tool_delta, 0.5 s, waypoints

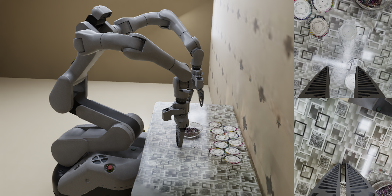R 170 814 1526, 0 100 1, -21 -1 98, 13. L 303 757 1941, 0 100 0, -99 0 -13, 79. Base. Camera 834, 0 34 94, 100 0 0

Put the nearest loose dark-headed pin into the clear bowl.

R500499505500500500501 L500500500500500500501
